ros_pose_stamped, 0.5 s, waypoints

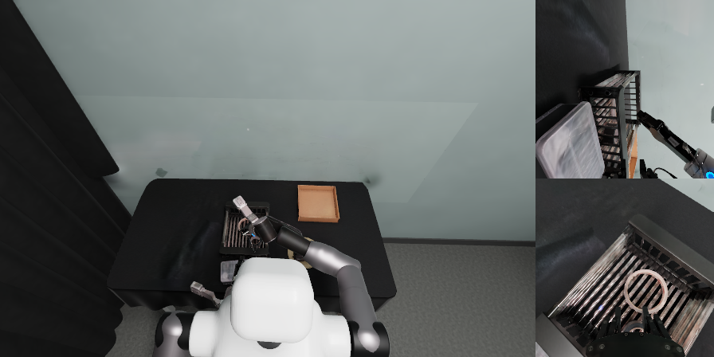R 488 132 121, 47 38 -79, 63 -77 0, 29. L 328 126 120, 96 -6 -28, 28 -2 96, 21. Camera -125 4 1234, 63 2 -78, 4 -100 1
right_pose: {position: {x: 0.4877, y: 0.1317, z: 0.1206}, orientation: {x: -0.891, y: -0.320, z: -0.304, w: 0.106}}
right_gripper: {position: 0.0291}
left_pose: {position: {x: 0.3281, y: 0.1258, z: 0.1197}, orientation: {x: 0.584, y: 0.546, z: 0.412, w: 0.437}}
left_gripper: {position: 0.0209}

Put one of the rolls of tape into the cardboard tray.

right_pose: {position: {x: 0.5089, y: 0.1523, z: 0.0628}, orientation: {x: -0.891, y: -0.321, z: -0.303, w: 0.106}}
right_gripper: {position: 0.0276}
left_pose: {position: {x: 0.3282, y: 0.1259, z: 0.1196}, orientation: {x: 0.584, y: 0.546, z: 0.412, w: 0.437}}
left_gripper: {position: 0.0207}
